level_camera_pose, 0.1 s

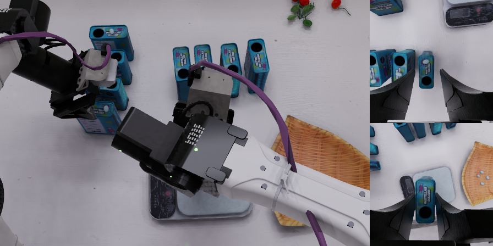R 0 672 245, 13 75 65, 98 1 -21, 35. L -203 723 351, 63 77 -5, -6 -1 -100, 53. Camera 855, -4 92 39, 100 4 0
R500668311513575565598501479035 L449681338563577495494499400053

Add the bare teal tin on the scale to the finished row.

R513661322507575565600498492025 L449681338563577495494499400052
